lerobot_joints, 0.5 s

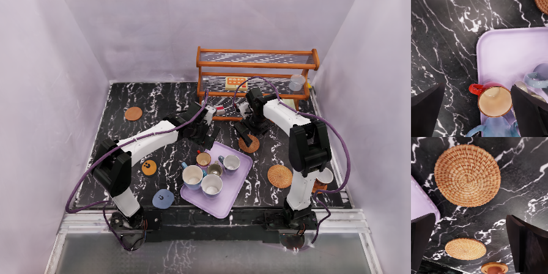R joints 19 108 83 -54 -5 -20, 344 -192 68, 14 13 -98, 62 -78 -1, 89. L joints -41 97 74 -33 -1 -10, 308 39 113, 43 -34 -83, -54 -84 6, 89. Camera -185 0 942, 52 3 -85, 0 -100 -3
{"right_j1.pos": 18.7, "right_j2.pos": 108.5, "right_j3.pos": 83.1, "right_j4.pos": -54.3, "right_j5.pos": -4.6, "right_j6.pos": -20.0, "right_grip.pos": 99, "left_j1.pos": -41.2, "left_j2.pos": 97.4, "left_j3.pos": 74.0, "left_j4.pos": -33.3, "left_j5.pos": -1.2, "left_j6.pos": -9.7, "left_grip.pos": 100}

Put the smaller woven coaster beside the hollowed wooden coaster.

{"right_j1.pos": 23.1, "right_j2.pos": 120.2, "right_j3.pos": 95.6, "right_j4.pos": -58.0, "right_j5.pos": -3.9, "right_j6.pos": -25.1, "right_grip.pos": 100, "left_j1.pos": -33.8, "left_j2.pos": 86.5, "left_j3.pos": 64.9, "left_j4.pos": -38.9, "left_j5.pos": -2.1, "left_j6.pos": -10.2, "left_grip.pos": 100}
